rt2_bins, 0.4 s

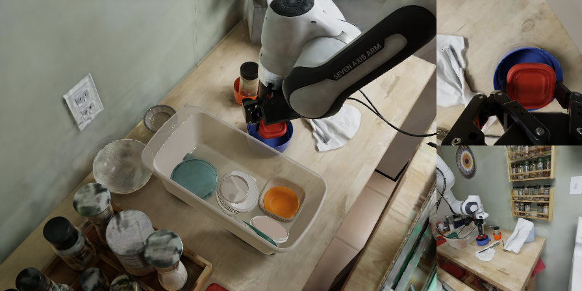R 461 65 68, 0 1 -100, 64 76 0, 67. Camera 233 581 869, 31 -42 -85, -80 -59 0

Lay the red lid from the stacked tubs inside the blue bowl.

0 128 128 128 128 128 128 108
